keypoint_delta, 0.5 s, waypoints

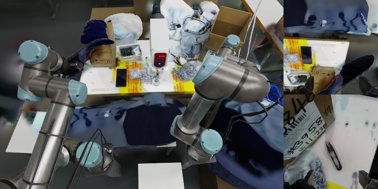R 486 976 743, 3 99 14, 32 12 -94, 88. L -364 673 517, -4 89 45, -100 0 -8, 88. Camera 1096, -2 87 49, 100 2 0

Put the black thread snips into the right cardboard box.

R498591513467516456547489503
